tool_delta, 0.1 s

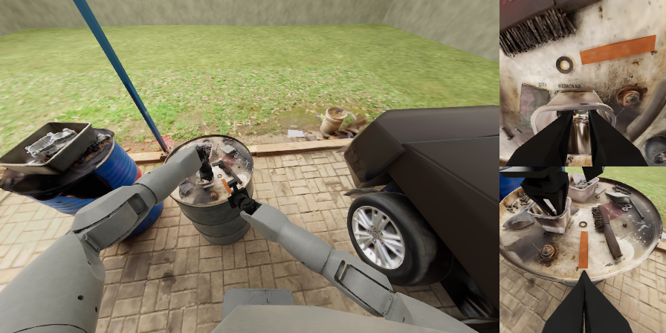R -93 759 425, -44 57 69, 84 -1 54, 0. L -239 771 529, 6 100 1, 32 -2 -95, 23. Base. Head 0 51. Camera 815, 0 78 62, 100 0 0

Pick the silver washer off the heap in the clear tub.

R500500500 L499493465502500499477 B500500500
